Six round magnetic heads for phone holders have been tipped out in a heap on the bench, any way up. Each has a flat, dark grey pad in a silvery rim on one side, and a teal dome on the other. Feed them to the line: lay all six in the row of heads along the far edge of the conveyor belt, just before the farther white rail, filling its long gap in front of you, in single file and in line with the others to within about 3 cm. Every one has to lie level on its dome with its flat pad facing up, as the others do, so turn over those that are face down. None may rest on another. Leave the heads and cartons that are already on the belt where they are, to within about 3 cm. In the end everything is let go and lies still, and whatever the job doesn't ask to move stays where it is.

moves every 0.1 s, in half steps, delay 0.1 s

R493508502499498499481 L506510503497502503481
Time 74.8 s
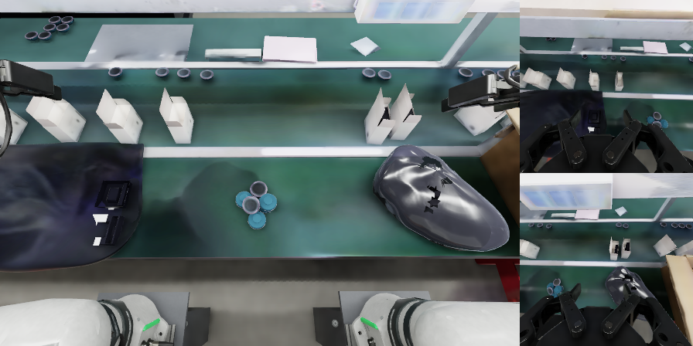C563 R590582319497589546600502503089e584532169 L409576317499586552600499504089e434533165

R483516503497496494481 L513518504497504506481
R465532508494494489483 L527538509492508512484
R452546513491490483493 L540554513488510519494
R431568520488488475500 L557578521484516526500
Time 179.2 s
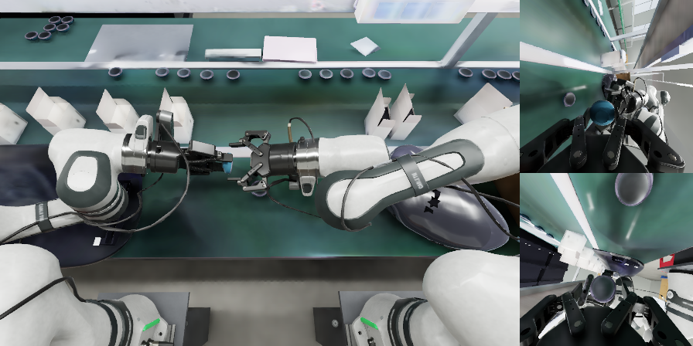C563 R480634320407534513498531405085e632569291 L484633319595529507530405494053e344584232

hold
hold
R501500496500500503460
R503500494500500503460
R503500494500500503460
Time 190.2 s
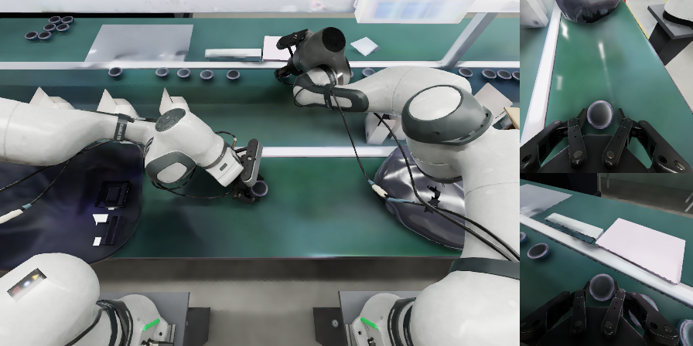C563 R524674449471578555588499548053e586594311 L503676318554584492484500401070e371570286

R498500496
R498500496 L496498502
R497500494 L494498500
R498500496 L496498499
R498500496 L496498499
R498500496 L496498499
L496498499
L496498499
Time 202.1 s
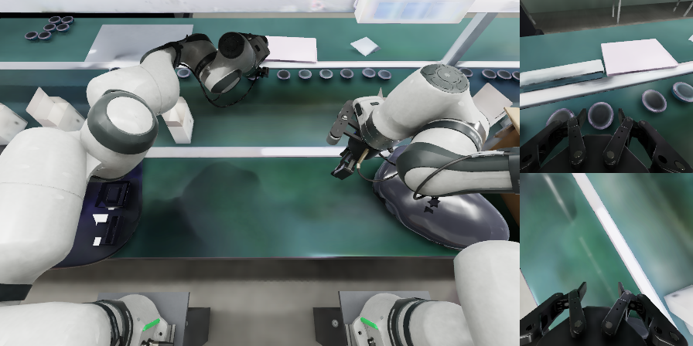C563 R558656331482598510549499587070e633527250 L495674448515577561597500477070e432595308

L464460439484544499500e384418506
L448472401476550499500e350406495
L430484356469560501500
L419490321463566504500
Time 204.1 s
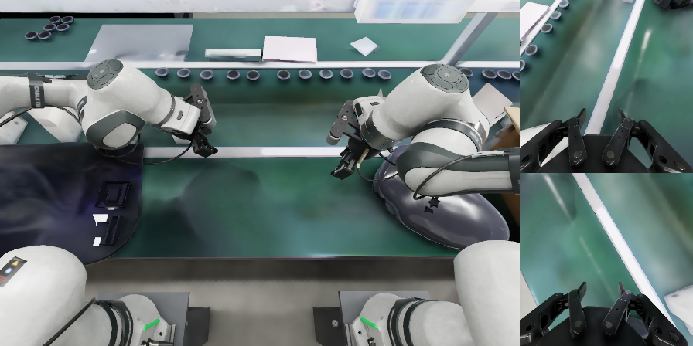C563 R558656331482598511548499587070e633527250 L463658349536591520537506407070e363549264

L396498380477476530500
L415500395478480526500
L437504418482486522500
L453506436486490520500
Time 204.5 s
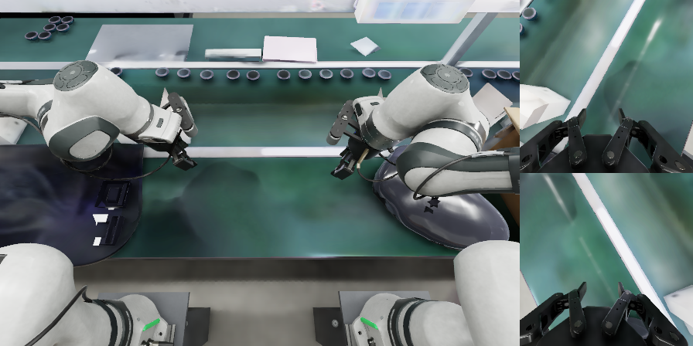C563 R558656331482598511548499587070e633527250 L449656335526596515549500413070e363538249

L468508453491494516500
L478508462492498514500e522468485
L482508469493500513500
L482508472495500511500
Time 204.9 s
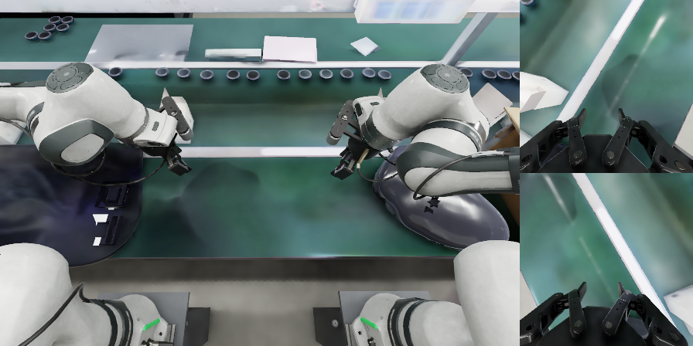C563 R558656331482598511548499587070e633527250 L446655332522597513552499414070e364536245

L484508474495500511500
L484508474495502511500
L487506479496502510500
L488504486497500506500
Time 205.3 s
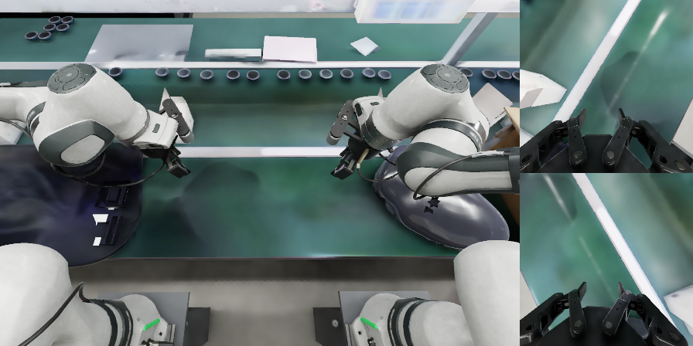C563 R558656331482598511548499587070e633527250 L445656330520597511552499414070e364535245

L491502495
L496500499
hold
L503498503
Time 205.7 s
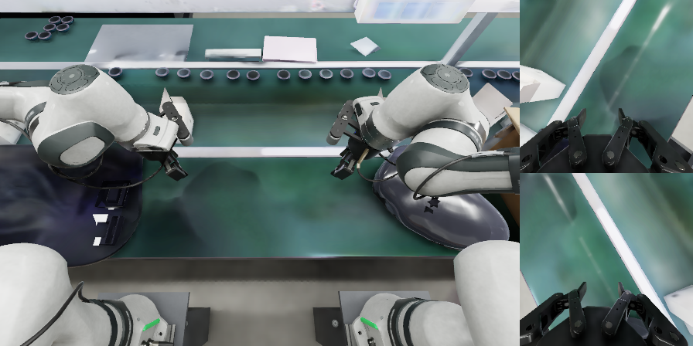C563 R558656331482598511549499587070e633527250 L444657328517598510552500415070e366532244

L506498503
L506498503
L506498503
L506498503
L506498503
L506498503
L506498503
L506498503
L504498501
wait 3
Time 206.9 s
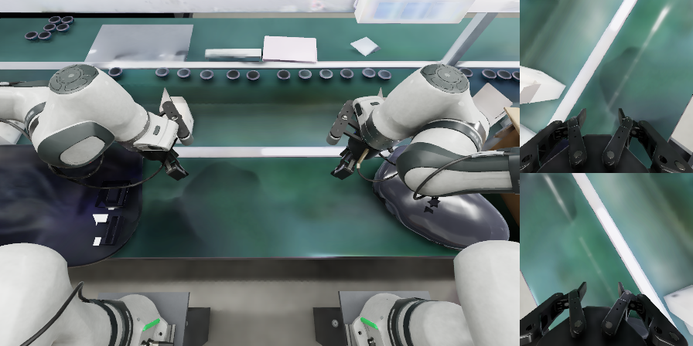C563 R558656331482598511549499587070e633527250 L444656328518598510552500415070e366533244

hold
hold
hold
hold
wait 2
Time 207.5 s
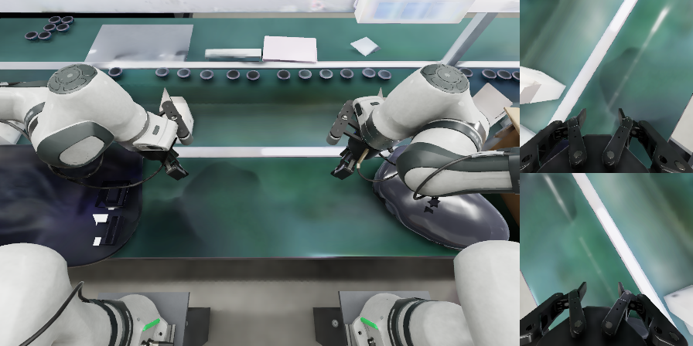C563 R558656331482598511549499587070e633527250 L444656328518598511552499415070e366533244

hold
hold
hold
hold
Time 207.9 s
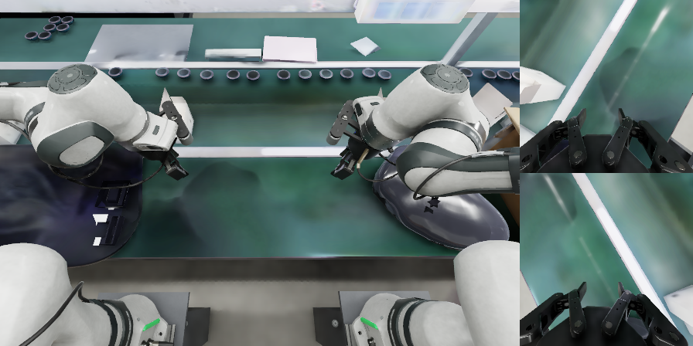C563 R558656331482598511549499587070e633527250 L444656328518598511552499415070e366533244

hold
hold
hold
hold
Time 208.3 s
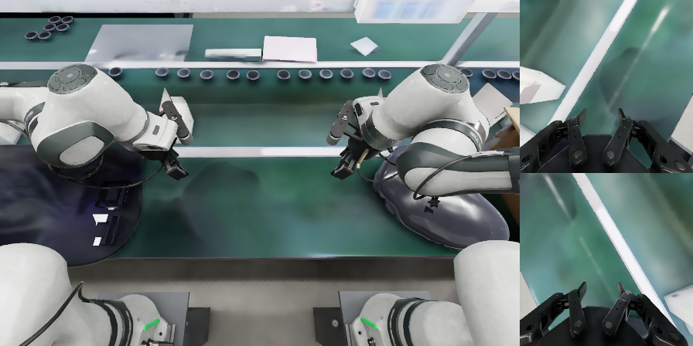C563 R558656331482598511549499587070e633527250 L444656328518598511552499415070e366533244

hold
hold
hold
hold
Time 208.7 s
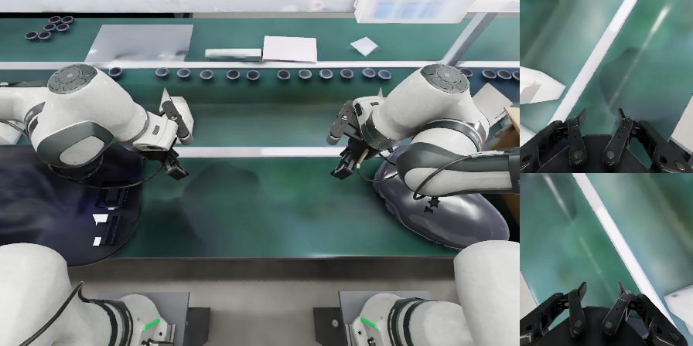C563 R558656331482598511548499587070e633527250 L444656328518598511552499415070e366533244

done
